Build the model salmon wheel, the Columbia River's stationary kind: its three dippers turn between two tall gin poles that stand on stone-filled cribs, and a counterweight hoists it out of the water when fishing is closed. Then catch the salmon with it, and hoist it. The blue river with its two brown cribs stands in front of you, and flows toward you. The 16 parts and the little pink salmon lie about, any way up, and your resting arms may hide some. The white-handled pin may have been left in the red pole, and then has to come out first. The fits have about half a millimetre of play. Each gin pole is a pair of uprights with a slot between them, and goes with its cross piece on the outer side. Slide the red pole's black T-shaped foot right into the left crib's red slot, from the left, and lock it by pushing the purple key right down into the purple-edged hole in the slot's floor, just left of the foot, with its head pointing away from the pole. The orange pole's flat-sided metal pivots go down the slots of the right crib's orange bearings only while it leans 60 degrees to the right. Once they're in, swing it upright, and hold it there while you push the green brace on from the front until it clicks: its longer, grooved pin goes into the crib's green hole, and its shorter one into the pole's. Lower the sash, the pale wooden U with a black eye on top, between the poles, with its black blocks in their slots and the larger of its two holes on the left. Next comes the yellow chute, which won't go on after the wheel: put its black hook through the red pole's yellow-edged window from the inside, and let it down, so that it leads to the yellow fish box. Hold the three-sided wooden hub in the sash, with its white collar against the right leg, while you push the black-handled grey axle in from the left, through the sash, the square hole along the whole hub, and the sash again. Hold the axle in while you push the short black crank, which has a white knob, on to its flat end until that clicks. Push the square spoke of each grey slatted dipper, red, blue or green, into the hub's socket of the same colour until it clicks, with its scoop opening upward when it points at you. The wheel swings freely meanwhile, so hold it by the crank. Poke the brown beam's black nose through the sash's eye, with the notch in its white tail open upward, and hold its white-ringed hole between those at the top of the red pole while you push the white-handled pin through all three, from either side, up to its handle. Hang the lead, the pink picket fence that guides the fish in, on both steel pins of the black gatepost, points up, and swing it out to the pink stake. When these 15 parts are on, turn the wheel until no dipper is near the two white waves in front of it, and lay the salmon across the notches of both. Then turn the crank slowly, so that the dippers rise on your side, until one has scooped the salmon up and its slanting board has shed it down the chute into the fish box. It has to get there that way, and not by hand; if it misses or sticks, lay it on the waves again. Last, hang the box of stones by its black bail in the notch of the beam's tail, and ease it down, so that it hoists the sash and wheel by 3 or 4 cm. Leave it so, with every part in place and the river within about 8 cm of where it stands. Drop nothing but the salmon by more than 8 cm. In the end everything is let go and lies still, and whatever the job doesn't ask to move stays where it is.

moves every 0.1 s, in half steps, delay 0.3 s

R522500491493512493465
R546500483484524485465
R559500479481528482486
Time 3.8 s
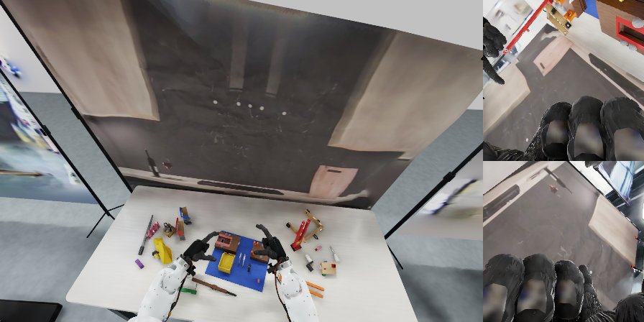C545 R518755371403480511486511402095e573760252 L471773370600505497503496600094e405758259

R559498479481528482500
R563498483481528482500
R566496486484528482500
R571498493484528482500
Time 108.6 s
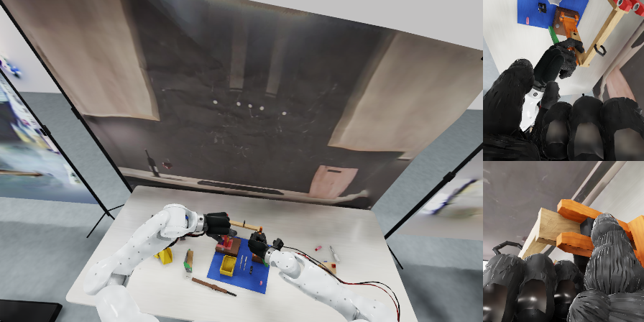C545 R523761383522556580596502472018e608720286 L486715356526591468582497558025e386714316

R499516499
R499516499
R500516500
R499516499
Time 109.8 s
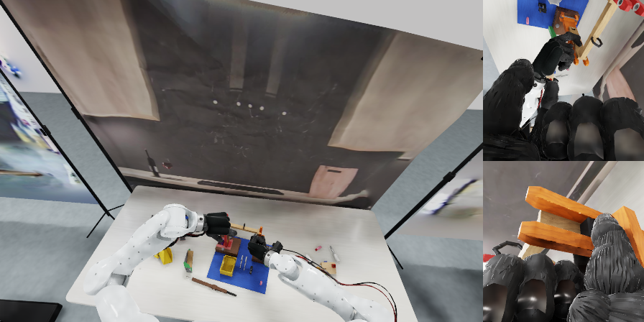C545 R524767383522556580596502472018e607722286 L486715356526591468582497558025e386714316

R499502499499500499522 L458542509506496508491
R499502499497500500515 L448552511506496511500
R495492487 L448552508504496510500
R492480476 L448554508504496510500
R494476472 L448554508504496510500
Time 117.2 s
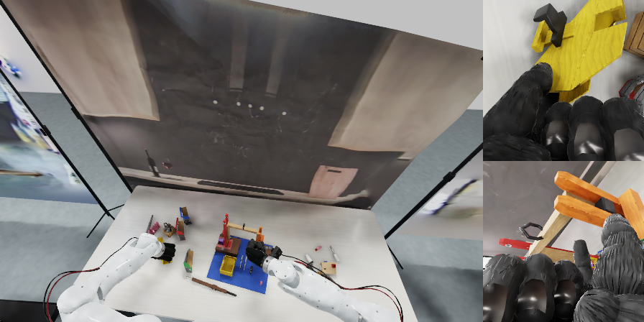C545 R521761374522557579596502472030e609719283 L397809374452586484571549550000e373714296

L499468501
L499452504
L499442507
L499438507
L499460507
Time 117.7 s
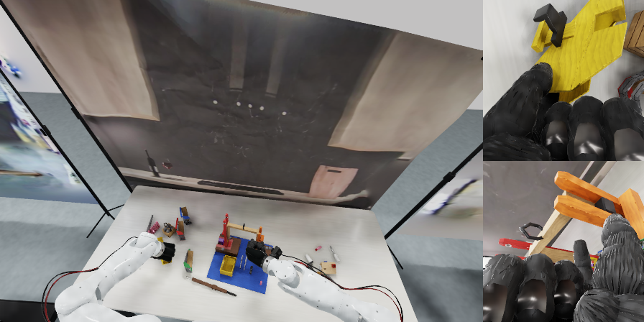C545 R521761374522557579596502472030e609719283 L397805373452586483571550550000e372713295

L497482506
L499496501
hold
hold
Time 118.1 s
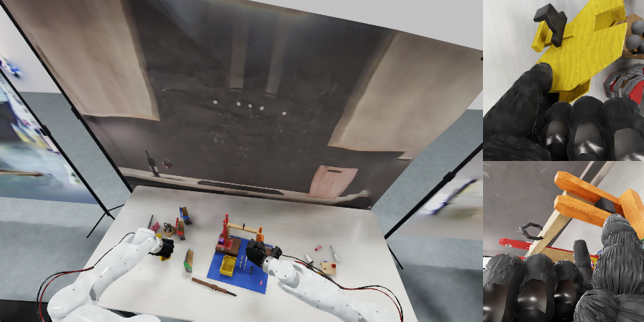C545 R521761374522557579596502472030e609719283 L398797373452586483571549550000e370710293

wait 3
L524486492501508499500
L549474481504516496500
L565466476506520494500
L539478485504514496500
L541478486503514497500
L549472481504518496500
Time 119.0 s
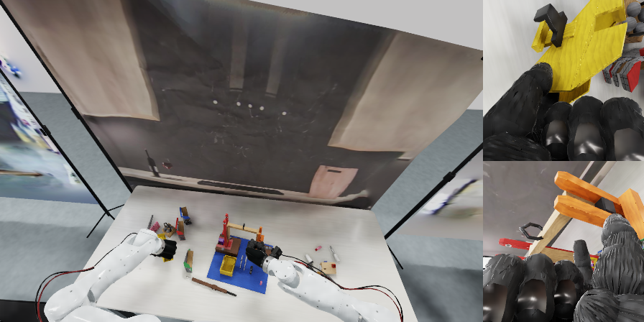C545 R521761374522557579596502472030e609719283 L404794371452587488575548546000e369708292

L565466476504522493500
L539478485503514494500
L542480485504514496500
L552476480504516496500
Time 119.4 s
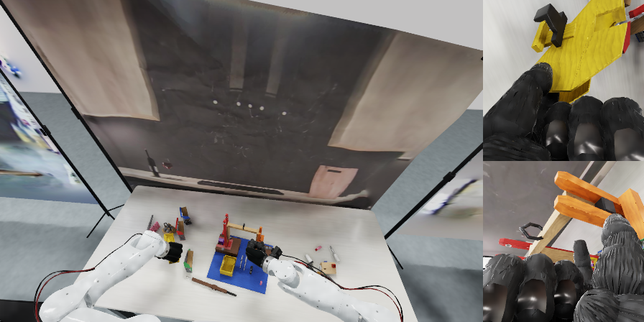C545 R521761374522557579596502472030e609719283 L413788367454589496582544537000e368707290

L569472477504520493500
L542482488504514496500e500486506
L545486485506514494500e500488506
L555486480504518493500
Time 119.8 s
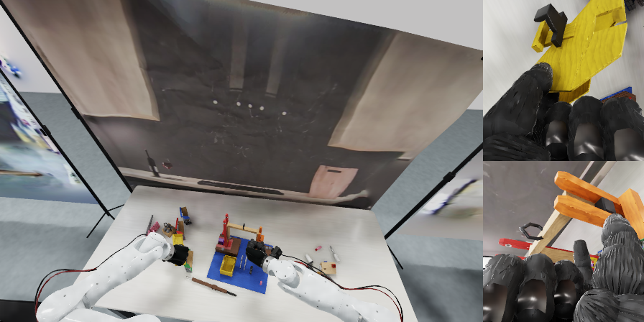C545 R521761374522557579596502472030e609719283 L423784363457590502587540529000e368705289

L570484476505522491500
L548492485503514494500
L551496482504514493500
L560500480505518491500
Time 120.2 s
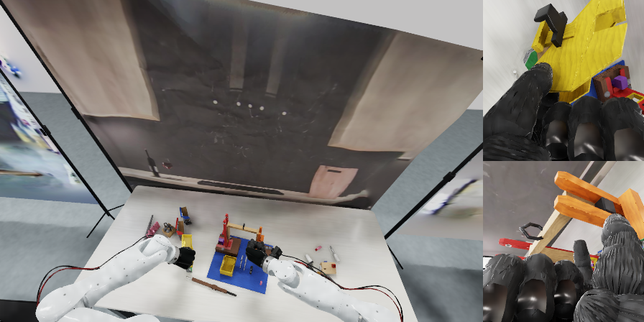C545 R521761374522557579596502472030e609719283 L433781360462592510591536520000e368704290

L576500473505522489500
L549502481503514491500
L551504482504514493500
L562504482507518490500
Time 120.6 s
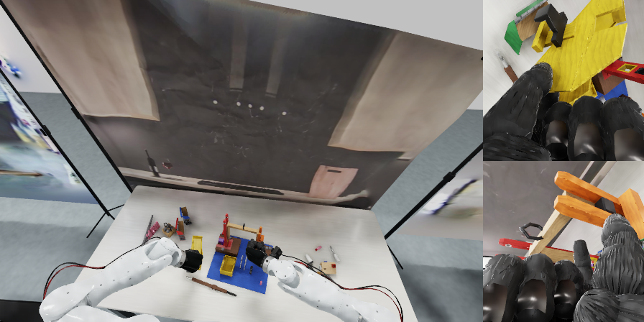C545 R521761374522557579596502472030e609719283 L444779357468593518595530511000e369705292

L579504476507522487500
L549504483503514491500
L552504486504512490500
L563502492510516487500
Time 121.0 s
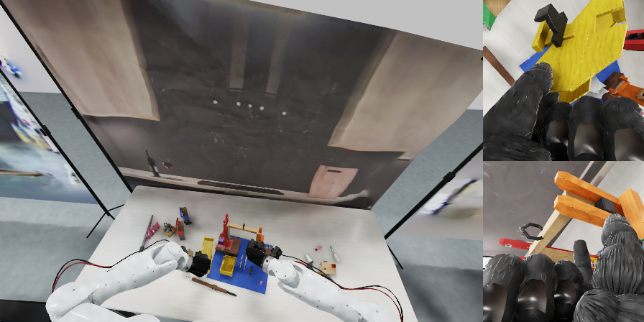C545 R521761374522557579596502472030e609719283 L456779354476594526597524501000e370708295

L575504486511520486500
L573504493512520484500
L576504501514518483500
L561506506511514486500
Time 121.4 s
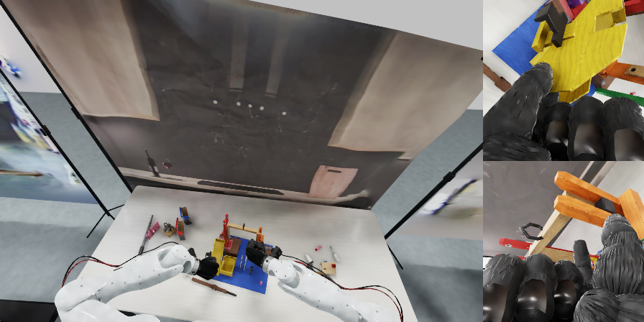C545 R521761374522557579596502472030e609719283 L467779352487593533598517492000e373711298

L550506523514512486500
L546508544519510485500
L539508546517508488500
L532522545511504491500
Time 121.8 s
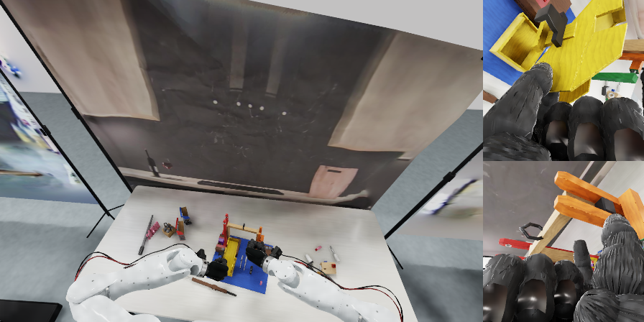C545 R521761374522557579596502472030e609719283 L481779353501590544598507482000e377715303

L524534553507502493500
L521542553506502494500
L515530536
L512528525
